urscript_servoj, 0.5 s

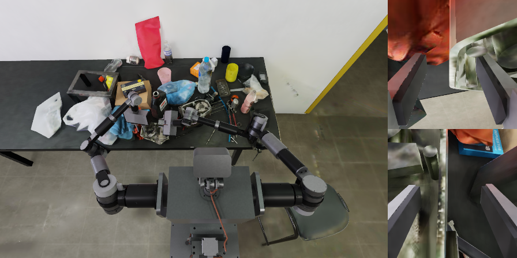R joints -26 109 16 -61 41 54 -16, 501 276 93, 39 61 -69, 90 -8 43, 38. L joints 25 57 -31 -87 -79 115 -37, 468 401 62, -26 0 -97, -21 -98 6, 33. Camera -150 41 1261, 46 2 -89, 0 -100 -2
servoj([-0.4568, 1.9070, 0.2862, -1.0671, 0.7154, 0.9466, -0.2805]) # right
rq_move(136) # right
servoj([0.4383, 1.0003, -0.5411, -1.5176, -1.3811, 2.0016, -0.6483]) # left
rq_move(153) # left

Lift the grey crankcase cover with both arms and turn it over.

servoj([-0.4601, 1.9176, 0.2860, -1.0430, 0.7165, 0.9356, -0.2928]) # right
rq_move(138) # right
servoj([0.4470, 0.9972, -0.5385, -1.5212, -1.3760, 1.9948, -0.6459]) # left
rq_move(156) # left
